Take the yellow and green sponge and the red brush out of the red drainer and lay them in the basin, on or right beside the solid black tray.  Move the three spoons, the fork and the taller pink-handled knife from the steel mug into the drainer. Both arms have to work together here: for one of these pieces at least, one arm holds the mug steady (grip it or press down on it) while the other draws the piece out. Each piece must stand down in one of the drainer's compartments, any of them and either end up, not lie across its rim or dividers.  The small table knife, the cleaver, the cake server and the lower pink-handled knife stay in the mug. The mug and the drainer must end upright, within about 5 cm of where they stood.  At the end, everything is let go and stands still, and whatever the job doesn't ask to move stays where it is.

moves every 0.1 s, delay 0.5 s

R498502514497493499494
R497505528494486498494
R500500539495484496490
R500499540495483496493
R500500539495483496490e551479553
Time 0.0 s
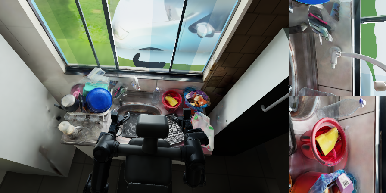C558 R575783383493557582600501508107e583780271 L463782390522523595597499478107e441769254

R501501538495484495493
R505499524497491496495
R502499521497491497493
R498502522496489498494
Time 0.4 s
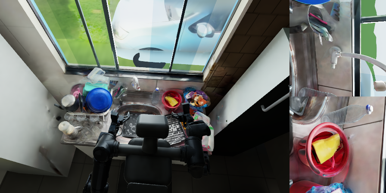C558 R573786390482563575597500523100e592780284 L463782390522523595597499478107e441769254

R501501524496490497495
R501499514498495498500e519479518
R501498512499496498494e517480514
R503501512498495498494
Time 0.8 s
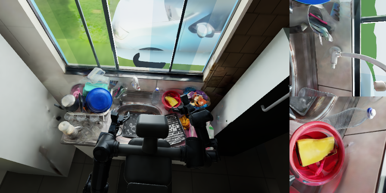C558 R571787403469570564589499545089e609771303 L463782390522523595597499478107e441769254

R501500512498495498500
R501500510499496498500
R501499509499496499500
R501500508499497499500
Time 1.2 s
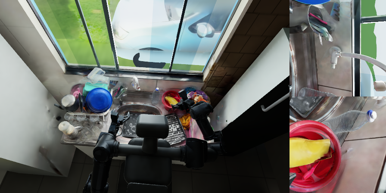C558 R570788410463574557584500555083e616763312 L463782390522523595597499478107e441769254

R501499508499497499500
R500500507499497499500e508486508
R501499507e508486507
R503499504
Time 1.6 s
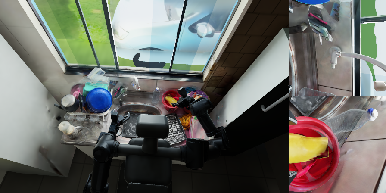C558 R570789414461576552580500560078e620757317 L463782390522523595597499478107e441769254

R502499502
hold
hold
hold
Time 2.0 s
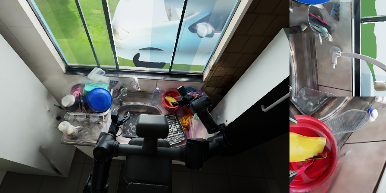C558 R569789416459577549577500564078e622754320 L463782390522523595597499478107e441769254

hold
R495507505499499498500
R491514510498499497500
R490510507
R492508506499500498500
R493510508499500497500
R490510507498499498500
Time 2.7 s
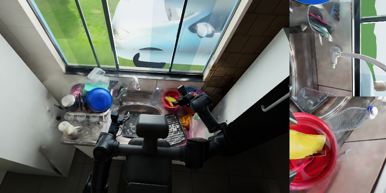C558 R570790417460577549577499564078e622752321 L463782390522523595597499478107e441769254

R494505505
R496504504499500499494e500495507
R496505504499500499494e500495507
R497505505500500498495
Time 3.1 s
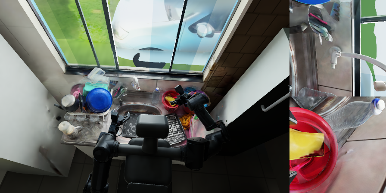C558 R567794420463580548577498564078e619752325 L463782390522523595597499478107e441769254

R497504504
R495504503499500499500
R496504504
R496504504
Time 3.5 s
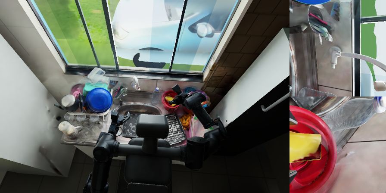C558 R565797422464581546576498564075e617752329 L463782390522523595597499478107e441769254

R498503502500500499460e501496503
R499501500500500499460e502495503
R501499501500500499469
R500500500500500500484
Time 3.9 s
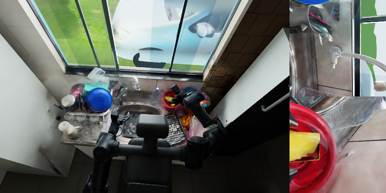C558 R564799423466582545576497564072e616752330 L463782390522523595597499478107e441769254

R500500500500500500484
R500500500500500500484
hold
hold
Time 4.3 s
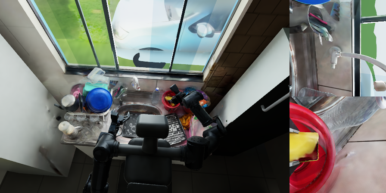C558 R563800424466583545576496564047e616751332 L463782390522523595597499478107e441769254

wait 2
R498498502
R497496503
R496490505
R496486506
R496471505
R496459503
R486461499503498500490e500488510
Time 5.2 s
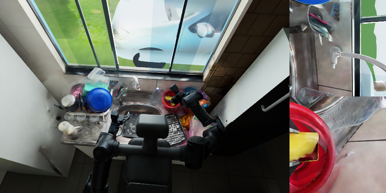C558 R563799424467583545576496564047e616750332 L463782390522523595597499478107e441769254

R474471493504497500490e497494508
R477483492503497499490
R474493491503497500490
R469501488504496500490
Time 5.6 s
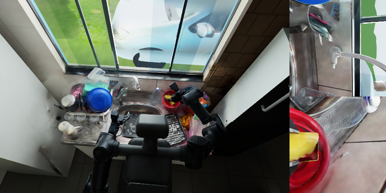C558 R561793425467584544576497564047e614749335 L463782390522523595597499478107e441769254

R463507484503495500490e492509499
R475506488502497500490e499500501
R478505490502497499490
R474505489503497499490
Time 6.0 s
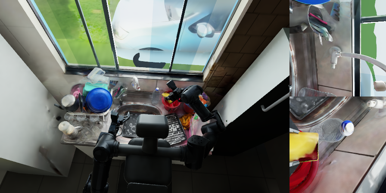C558 R553783422466582546574493566047e613747338 L463782390522523595597499478107e441769254

R464508484502496500490
R474508487501497500490e495502502
R475509488e496500503
R477511491502499498490
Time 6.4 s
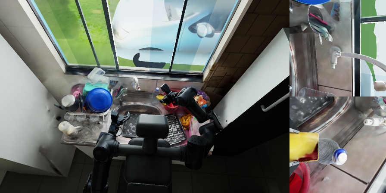C558 R542785417464580548571490569047e610750338 L463782390522523595597499478107e441769254

R467513487
R475510488
R476513488e493502503
R475518489499501500490e492502503
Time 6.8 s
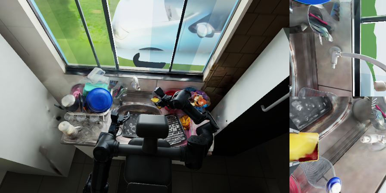C558 R531787412463579549569488572047e606753339 L463782390522523595597499478107e441769254

R472522488
R479514492
R479517490498502501490
R478522492498504500490
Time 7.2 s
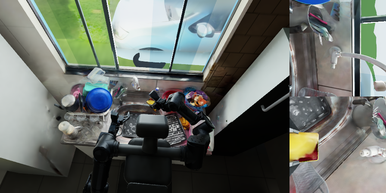C558 R523790408463578550568486572047e601756339 L463782390522523595597499478107e441769254

R472527487496503501490e482510499
R481518490497502501490e491502502
R484520493498503500490
R481523494498505500490
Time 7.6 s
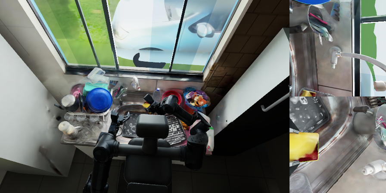C558 R513797404464579550569486571047e596759340 L463782390522523595597499478107e441769254

R475530488495505501490
R483521491496503501490
R483521492497504500490
R481525493497505500490
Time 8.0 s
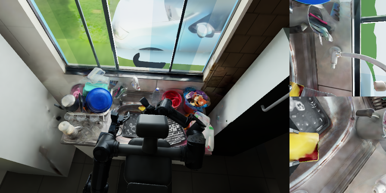C558 R505806401466580550573489568046e590762339 L463782390522523595597499478107e441769254

R475531487495505501490e479507497
R484521492496503501490e489502500
R486521494498502500490
R484525498499503500490
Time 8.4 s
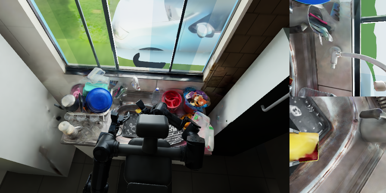C558 R498814399469582549577491563046e583766337 L463782390522523595597499478107e441769254

R483527493497502500490
R486526495
R487524498
R489522497
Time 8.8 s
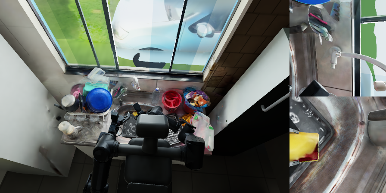C558 R491824396472584547581495558046e576769336 L463782390522523595597499478107e441769254

R493513497e496497505
R495511498e497496506
R497510503
R496510501
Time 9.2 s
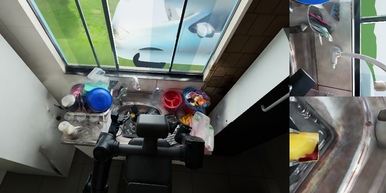C558 R486834395473584546583496556046e570770335 L463782390522523595597499478107e441769254

R495508500
R496507500
R497506500
R497505500e498496505
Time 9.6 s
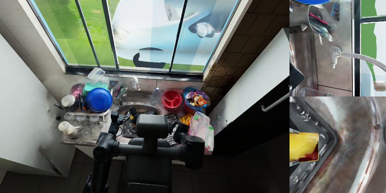C558 R483839394473585546583496556046e568769336 L463782390522523595597499478107e441769254

R496506500e498496506
R498505502
R499502501500500500529
R499500500500500500529
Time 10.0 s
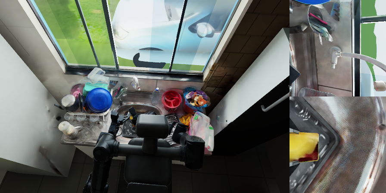C558 R482843395473585546582496556046e566769336 L463782390522523595597499478107e441769254

R499499501500500500523
R499499501500500500507
hold
hold
